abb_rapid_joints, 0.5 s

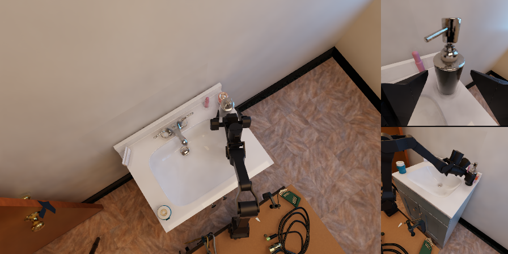R joints -28 107 66 20 0 0, 481 -259 100, 82 -44 -36, -48 -88 -1, 86. Camera 195 135 1475, 22 -14 -96, -54 -84 0
MoveAbsJ [-28.3,106.9,66.2,19.9,0.0,0.3], vmax, fine, tool0;
g_MoveTo 86.0;

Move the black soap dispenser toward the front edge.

MoveAbsJ [-28.1,110.9,70.6,19.5,0.3,0.4], vmax, fine, tool0;
